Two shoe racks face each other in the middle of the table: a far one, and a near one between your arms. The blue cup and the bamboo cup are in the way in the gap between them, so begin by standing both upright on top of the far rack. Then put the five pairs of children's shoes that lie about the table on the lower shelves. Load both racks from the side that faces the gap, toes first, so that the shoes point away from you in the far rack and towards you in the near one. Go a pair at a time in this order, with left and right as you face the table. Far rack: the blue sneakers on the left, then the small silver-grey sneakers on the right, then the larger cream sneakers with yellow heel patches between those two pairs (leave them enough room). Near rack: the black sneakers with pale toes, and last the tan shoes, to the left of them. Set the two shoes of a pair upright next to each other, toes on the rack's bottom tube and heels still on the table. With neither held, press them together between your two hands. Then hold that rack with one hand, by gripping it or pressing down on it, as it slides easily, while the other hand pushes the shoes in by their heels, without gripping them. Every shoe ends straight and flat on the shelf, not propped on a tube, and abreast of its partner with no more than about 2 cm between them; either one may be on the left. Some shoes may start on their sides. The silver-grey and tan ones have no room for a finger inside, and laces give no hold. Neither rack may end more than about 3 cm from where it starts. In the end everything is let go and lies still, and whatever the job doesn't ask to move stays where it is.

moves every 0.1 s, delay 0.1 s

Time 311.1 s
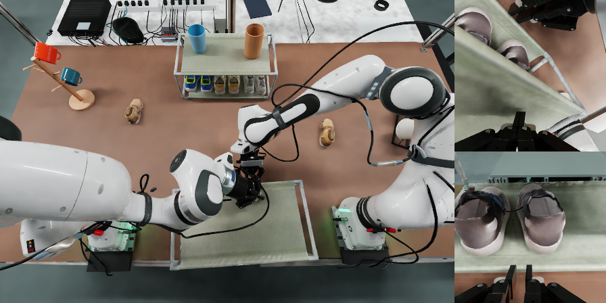C570 R522725291506563422400500493015e611605332 L529684275568572485552466578000e402568266

R496492531 L496487498
R504490532504500499500 L495474501
R511489530508501498500 L494462503
R530487530514501496500 L489458508
R547484531518500494500 L484458513
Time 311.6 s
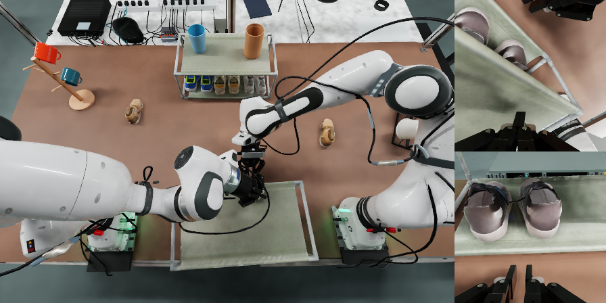C570 R523723300504565425400500495015e613601330 L531681277566574486554468578000e401567266

R567482536522501493500 L468468522499500498540
R579481541526502493500 L456477529498500499540
R588481544527502494500 L439486540499502500540
R592482544528502494500 L427490547501503500540
R592483544527502494540 L418493550504506501540
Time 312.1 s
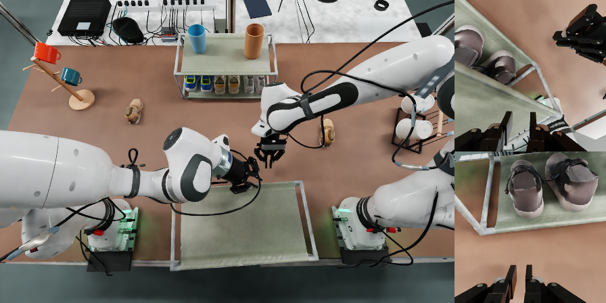C570 R548715317505583444400507501015e623580311 L520676292566574486552469579038e391565266

R589484542526503495540 L413495550507507502540
R587484543525503495540 L411496546509509504539
R588485545525503495540 L412497543510510505527
R588485548525503495540 L412498541511511505514
R586484549525503495533 L413500541512511505500
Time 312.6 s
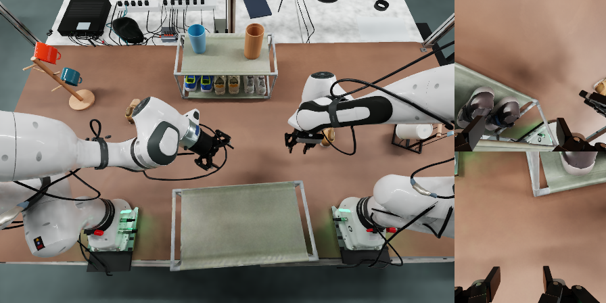C570 R581711332503594466401507510069e621566279 L491681315558581489561465571089e378563265

R577485546522503497520 L414501540512511506500
R568488541518503499507e503499470 L415502539513512506500e464501474
R555493535515503501500e518496491 L416503538513512507500e470502474
R545497531512502503500 L416504538513513507500
R537504526510501503500 L416504537513513508500
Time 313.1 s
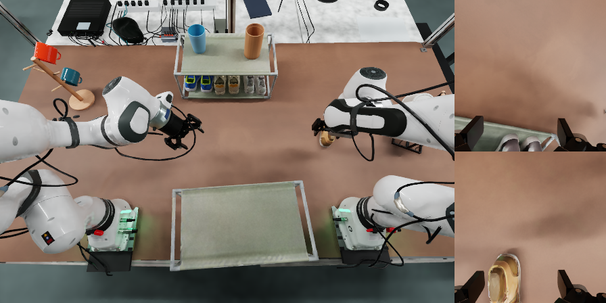C570 R608707346504599490402506519089e616565261 L463686334548588495573463558089e370562263

R533509524508500503500 L418505536513514509500
R520514518505498502500 L419505536514514509500
R509519513502497502500 L420506535514514509500
R499518509500495501500 L420508536513514510500
R494515507499495500500 L420511537513515511500
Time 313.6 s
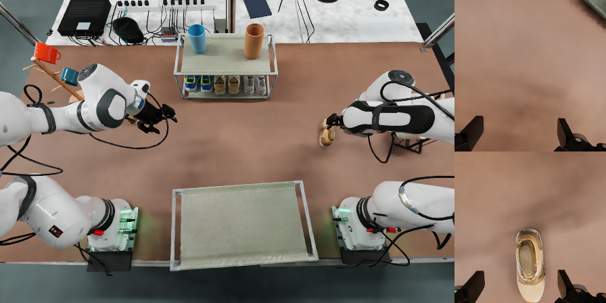C570 R621708353500600501403500526089e625563262 L428693353533594503587468537089e368562264

R493511506498495500500e516499524 L420514540514515512500
R493509506498495500500e515499521 L421518541514515514500
R493508506498497500500 L421521542513516515500
R494508505 L422523542512516516500
R494508505 L426522542512516516500
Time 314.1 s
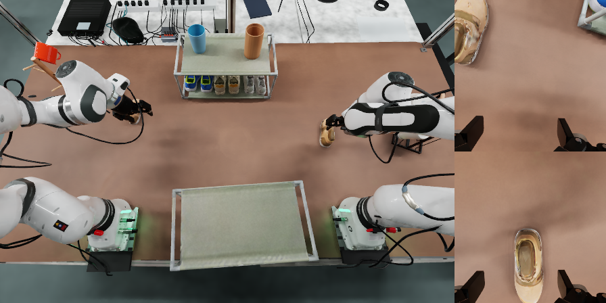C570 R621709353499600501402499521089e628563265 L399699367520597513596478518089e369563269

R496506505 L429522542511516516500
R497504505 L441520537510514514500
R499502504e510500508 L451519532508513513500
R500500502e510500504 L468515523506510510500
L481511517504507507500
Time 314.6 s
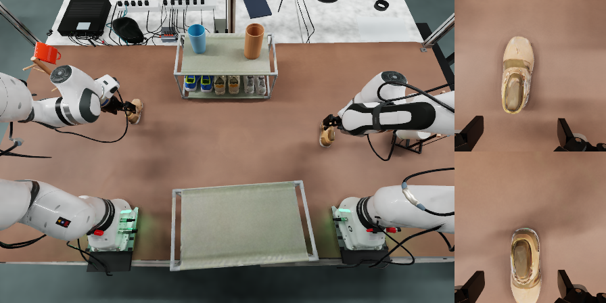C570 R620711355500600499402500521089e629563270 L373710380504597523600497499089e372565283

R499498499 L492504512503505504500
R499497498 L497498509503503502500
R500497499 L499493507503502500500
R501497499 L501491505503502500500
R501497499 L501491504503502499500
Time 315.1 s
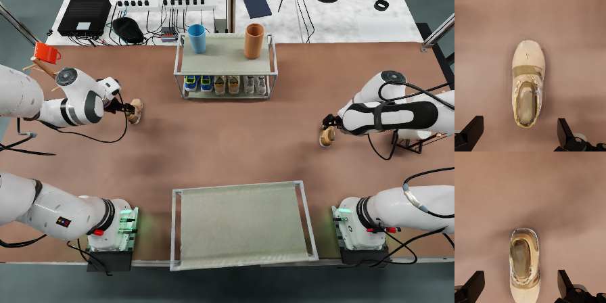C570 R619711355500600499402500521089e631563271 L371713382501597524600500496089e374567289

R501497499 L501491504
R501497499 L501492502
R501497499 L502493501
R501497499 L504494499
R501498499 L504494498
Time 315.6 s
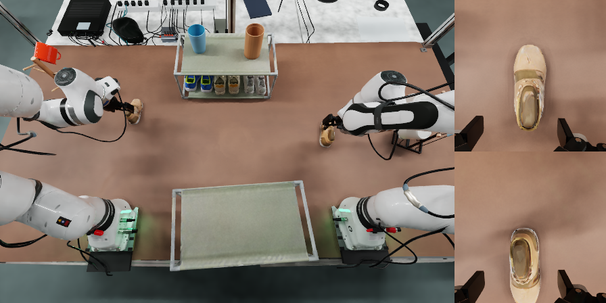C570 R619711355500600499402500521089e631563270 L370712383501597526600501494089e374567288

R501498498 L504495498
R500499497 L503496497
R500500497 L502499496
R500501496 L501501495
R501501496 L500502494
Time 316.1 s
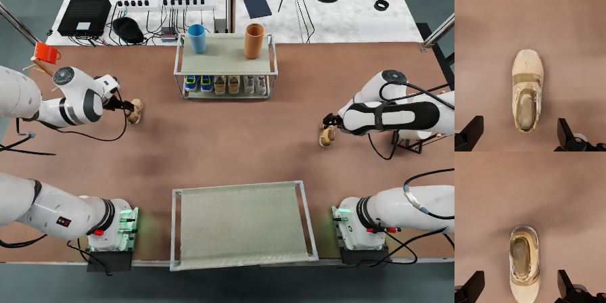C570 R619710355500600500402500521089e631563270 L371711384502596527600500494089e374566287

R501501497 L500501496
L500500497
hold
hold
hold
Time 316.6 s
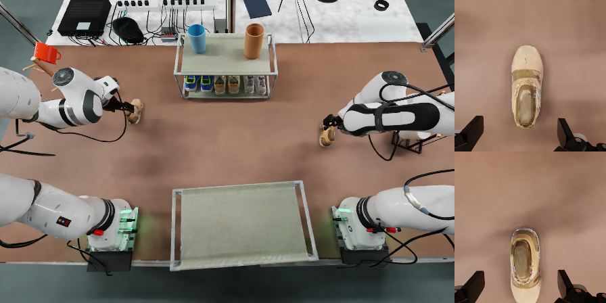C570 R620711354500600500402500521089e631563269 L371711383502597526600499494089e373566287

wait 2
R500506500 L500506502
R500512500 L500512504
R500528501 L500528508500499501500
R499543503 L500543513
R499551504 L498551516500499503500
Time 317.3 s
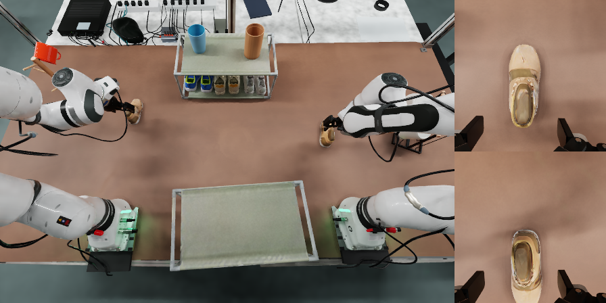C570 R620712354500600501402500521089e631563271 L372712382504596526600497494089e374567288

R498555505 L497555519499499504500
R498548506 L496548521499499503500
R499540507 L496540521
R499528509 L497529518
R500518511 L497520515
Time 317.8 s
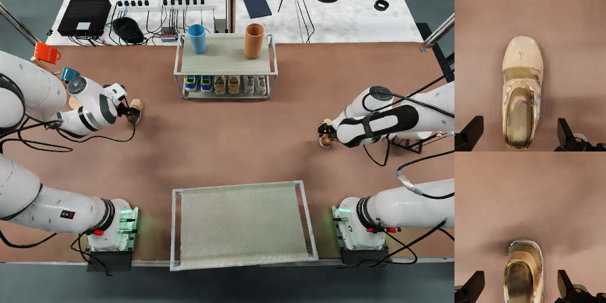C570 R620726352501600500402501521089e630565285 L372725384503597525600499494089e377572301

R500512511 L498514512
R500510510 L499511510
R500510509500500501460 L500511509501499501460
R500510508500500501460 L500511509500499501460
R500510507500500501460 L499511508500499501460
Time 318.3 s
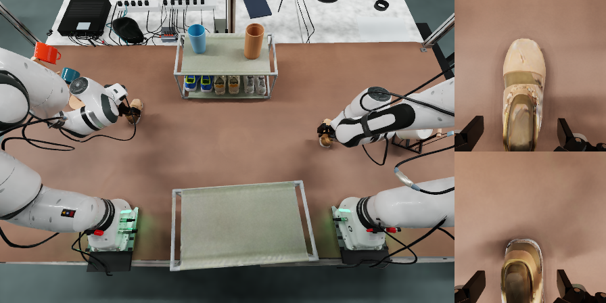C570 R620727354500600501402500522070e630566288 L372726386502597526600499495073e377574304

R499509504499499500460 L499510506500500501460
R498507502499499500460 L499507504500500501460
R500500500500500500460 L500500500500500500460
R500500500500500500460 L500500500500500500460
R500500500500500500460 L500500500500500500460
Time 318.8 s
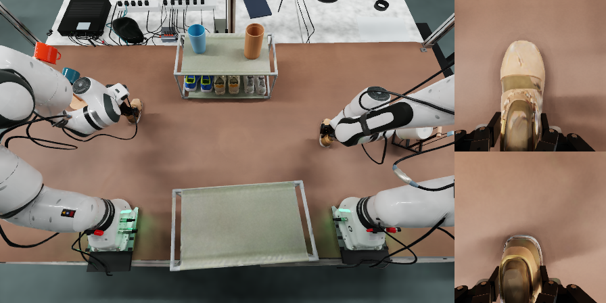C570 R620728355500600501402500522048e630567290 L372728388502597526600499495049e377575306

hold
R499503500 L499502500
R499507500499499500490 L499504501
R499503500 L499500501
R499498501 L499497501
R498488503 L499485501
R498477506 L499474501
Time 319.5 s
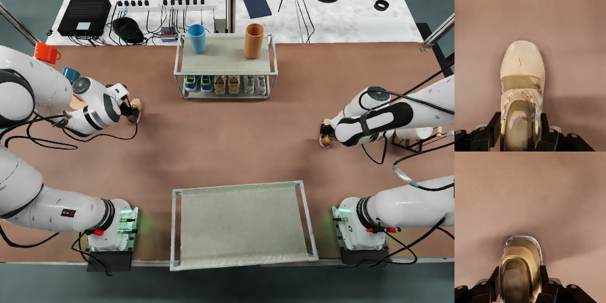C570 R620728355500600501402500522048e630567290 L372728388502597526600499495049e377575305

R497466510 L499463500
R497456513 L503454498
R497456509 L506454495
R497460504 L508458491
R497470497 L507469488
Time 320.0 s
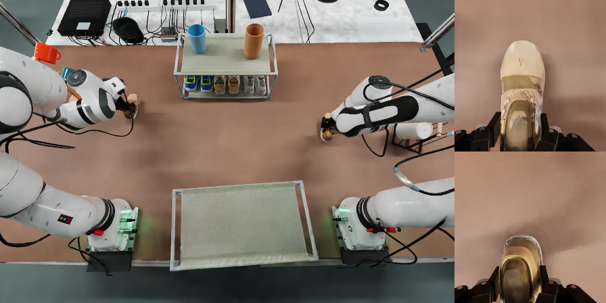C570 R620721360501600499402501522048e630566286 L370720391500596526600501494049e379572301

R497479494 L506479485
R496485492 L506485484
R496487492 L506488484
R496487492 L506487485
R496487492 L505487486
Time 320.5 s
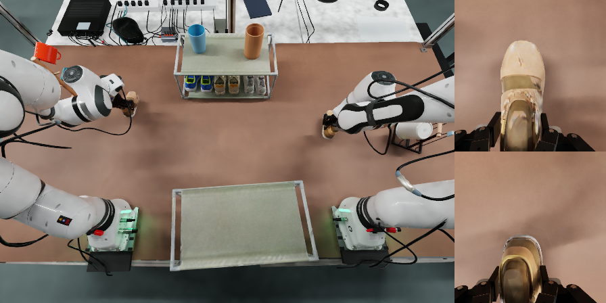C570 R620718361501600500402501522048e631565282 L370717391501597526600501494049e378570298

R497487493 L505486489
R498489495 L505485494
R500491497 L504486499
R501495498 L503489502
L501495503
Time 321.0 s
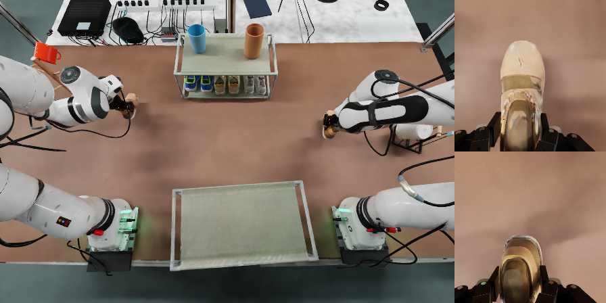C570 R619715359500600500402500521048e630564278 L371715387502597525600499495049e377569294

L500499503
R500502501 L499503502
R499503502 L499504502
R499502502 L499504502
R499502502 L499503502
R499502502 L499503502
R499502502 L499503503
R499502502 L499503503
R499502502 L499503503
R500502502 L499503503
R499502502 L499502503
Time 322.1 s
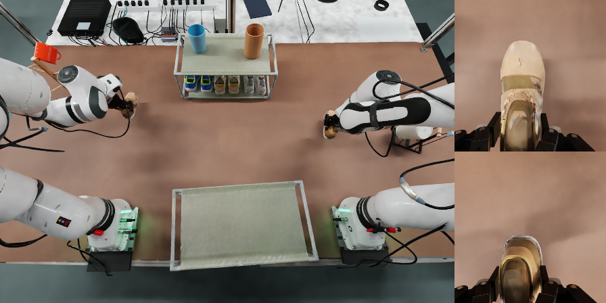C570 R619714358500600500402500521048e630564277 L372713387502597526600499495049e376568292

R499502502 L499501504
R500502502 L499500504
R499502502 L500499504
R499502503 L500499503
R500501503
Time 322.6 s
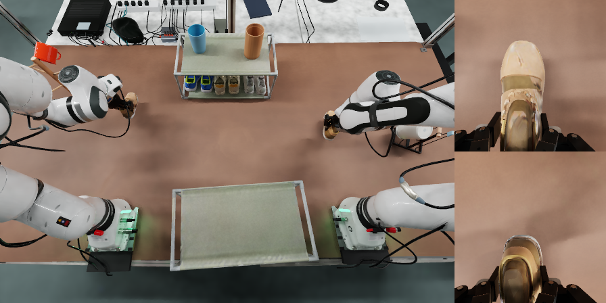C570 R619715358500600500402500521048e630564277 L371714387502597526600499495049e376568293

R500501503
hold
hold
hold
hold
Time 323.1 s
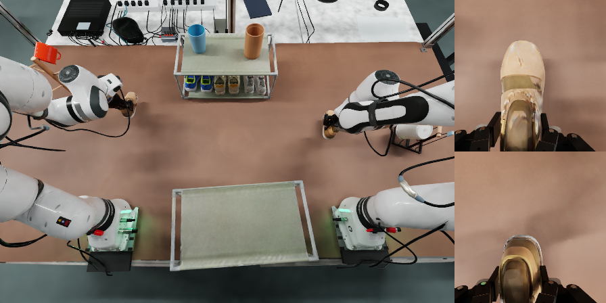C570 R619715359500600500402500521048e630564278 L371714388502597526600499495049e376568293

hold
R497499501500501500490 L502499498499502501490
R493498502500503500490 L504497496499505502490
R484500505499510501490 L511495490498512503490
R476501507499517501490 L517494484496518504490
R463505509498527501490 L528493473494526505490
R453508509497534502490 L537490464492533505490
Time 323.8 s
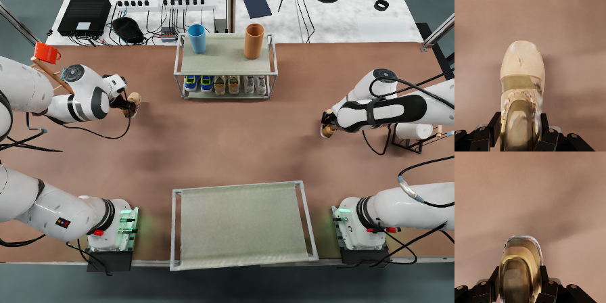C570 R615715361499600501405499531048e630564280 L375714387500597524598504482049e377568292

R444510507496540502490 L545488455492539505490
R440511505495543502490 L549486449491543504490
R439510500495544501490 L553486444491546503490
R440509497495545501490 L554487442491547503490
R442506492494545500490 L554488441491548502490
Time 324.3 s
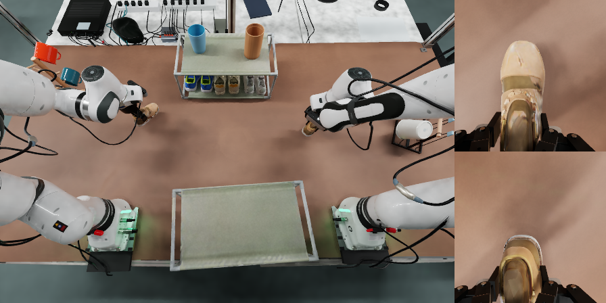C570 R595718364496600499432498574048e626566287 L393714375501599513578508438049e378566287

R444504488494546499490 L553490441491548501490
R446502484494546498490 L552491441491548500490
R446500481494546498490 L552492441491547499490
R448499476494546497490 L553493441490546497490
R449498473494546497490 L554494441489546495490
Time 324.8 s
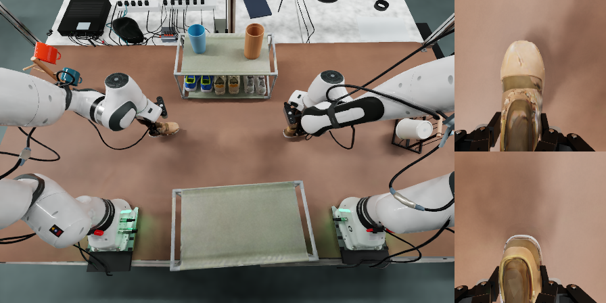C570 R572719359495600496491504600048e620569291 L416714355500600500523500403049e380565281

R450496469495546496490 L554494441489546494490
R451495467495545495490 L554495442489546493490
R453494463495545495490 L554495443489546492490
R454492461495545494490 L554496445488546491490
R456491458495545494490 L554499447488545490490
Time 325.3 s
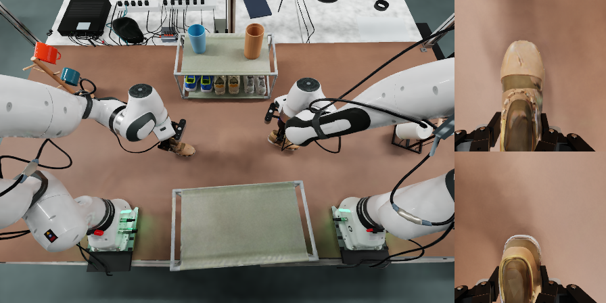C570 R553718347496600494548508587048e615569290 L437715336502599488464489407049e385565278

R458490455495545494490 L554502448488545489490
R460489452495545493490 L553506450488545488490
R462488450496545492490 L552510450487545488490
R465487450496544492490 L550512452487544487490
R468486450497543492490 L549514453487543485490
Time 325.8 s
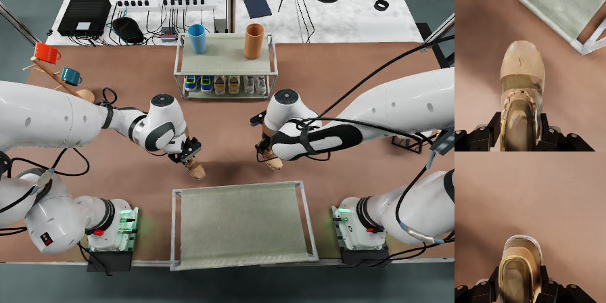C570 R538715332498600491586507551048e611569287 L454716320504597476422488439049e391566279

R475487457497538492490 L543515459488540485490
R481488464498533493490 L537515463488536485490
R488490476498524494490 L527515471489529487490
R493492484499518495490 L519513478490522489490
R498494490499511496490 L512513484492514492490
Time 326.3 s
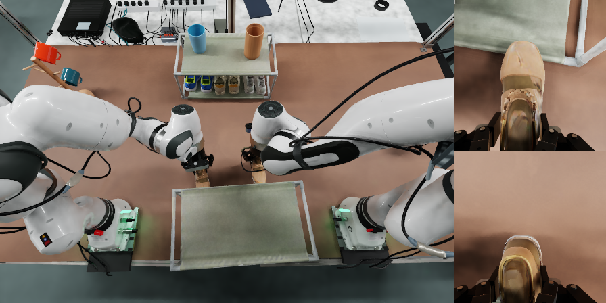C570 R528712318500599489600501509048e608569283 L467723307503593464401497484049e401571283

R501496493499507497490 L508513486494508494490
R502496495499504498490 L506511488495504496490
R502497495499503498490 L506509490496502496490e504506512
R503497495500503498490 L506506491496501496490e501504510
R503497495500502498490 L506506491496501496490
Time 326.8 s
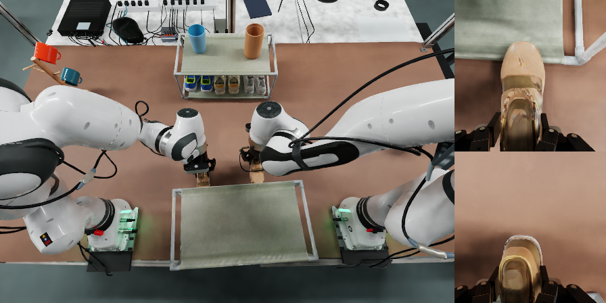C570 R527711317500599488600500505048e608569283 L468727305503592462401499490049e405573286

R502497496 L505506492497502496490
R502496497 L505506492497502497490
R501496499 L505506492497502497490
R502497501 L505506492497502497490
R502497502 L505506492497502497490
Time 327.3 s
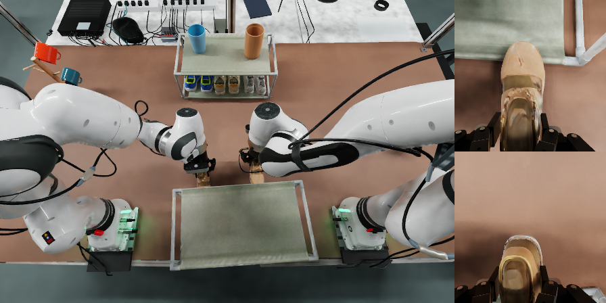C570 R527711315501599487600499503048e608569283 L468727305503592461401499489049e404573287

R503497502 L505506492497502497490
R503497502 L505506492497502497490
R502498501 L505506492497502497490
R502499501 L505506492497502497490
R502500500 L505506492498502497490
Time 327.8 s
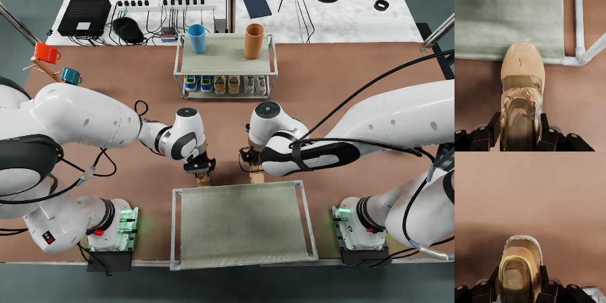C570 R527711316501599488600499503048e608569283 L468727305504592461401499489049e404573287

R502501500 L505506492498502497490
R502501500 L505506492498502497490
R502501500 L505506492498502497490
R502501500 L505506492498502497490
R502501500 L505506492498502497490
R502501500 L505506492498502497490
L505506492498502497490
L505506492498502497490
L505506492498502497490
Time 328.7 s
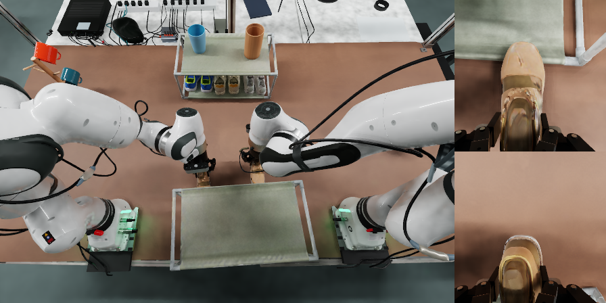C570 R528711316502599488600499504048e608569282 L468727305504592461401499489049e404573287

L505506492498502497490
L505506492498502497490
L505506492498502497490
L505506492498502497490
L505506492497502497490
L505506492497502497514
L505506492497502497511
L505506492498502497511
L505505492498502497508
L502502496
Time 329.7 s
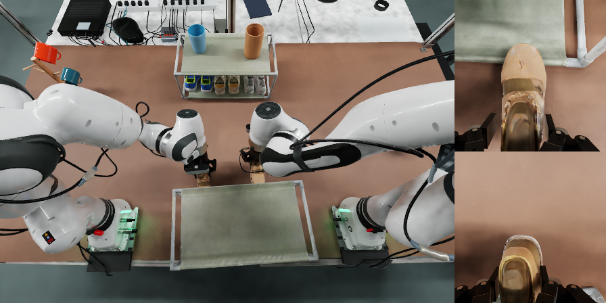C570 R528711316502599488600499504048e608569282 L469728304504592461400500491061e405573288

L500500500500500500500
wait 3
R500500500 L500500498
R500500499 L499500497498500500500
L499495499
L499490501
L498478507
L497465512
L497466512
L495470510
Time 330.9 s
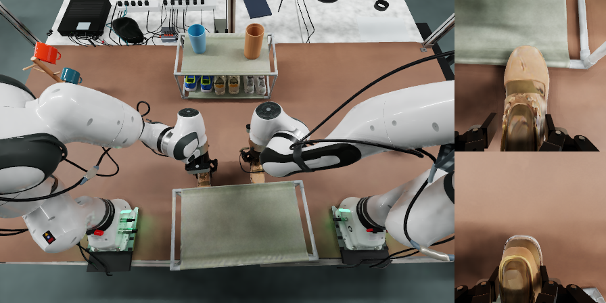C570 R528711316502599488600499504048e608569282 L471726305505591458400501490060e405573288

L491476507
L489481504
L489484503
L490486503
L492489502
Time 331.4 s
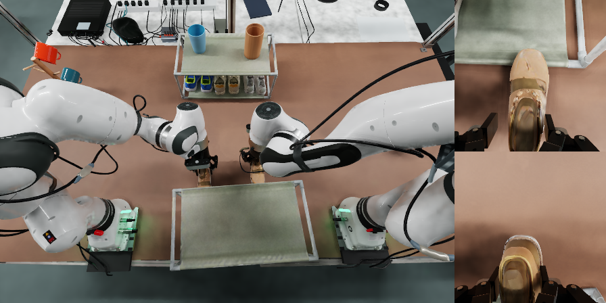C570 R528711316502599488600499504048e608569282 L470722306505591458400502491060e403572287

L493494500
L495498498
L497501497
L499502498
L501503500
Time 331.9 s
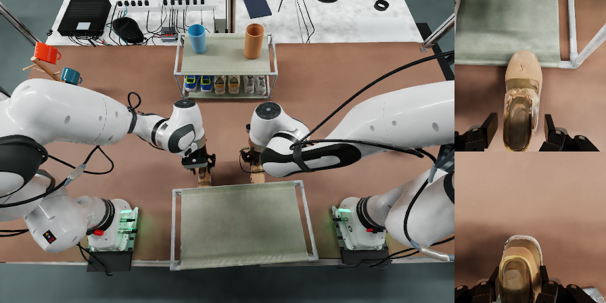C570 R528711316502599488600499504048e608569282 L468719306504591459400501491060e400570285

L503502500
L503502501
L503502501
L503502501
L503502501
L503502500
L502502500
L502502500
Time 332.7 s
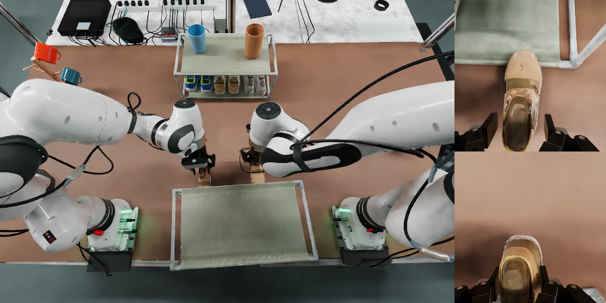C570 R528711316502599488600499504048e608569282 L468719307505591459400501491060e400570285

L502502500
L501491503500495502500
L500481505499489504500
L499470508498479508500
L496459510496470511500
L493456511495464514500
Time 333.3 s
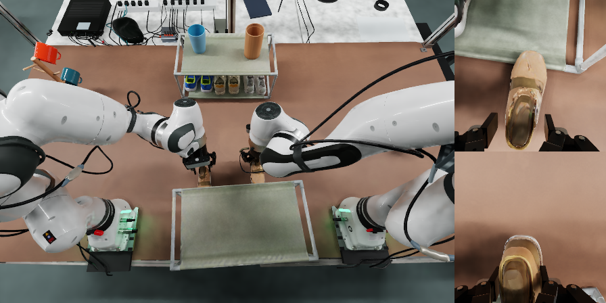C570 R528711316502599488600499504048e608569282 L469716308505591459404493473060e398569283

L490457511495461515500
L489463509494459516500
L489469507494459516500
L488475505493458517500
L488478504492458517500
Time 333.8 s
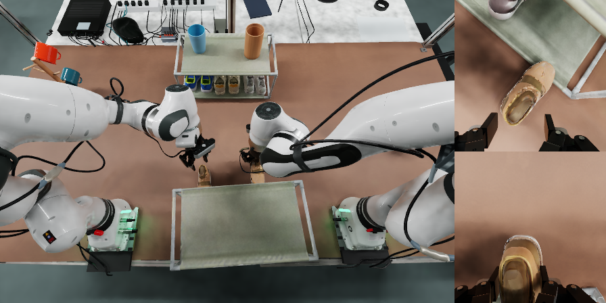C570 R528711316502599488600499504048e608569282 L467705311508590458431475432060e392566279

L487481503492458517500
L487482503492458517500
L487483502491458517500
L487483500491458517500
R500495501 L487485499490458517500
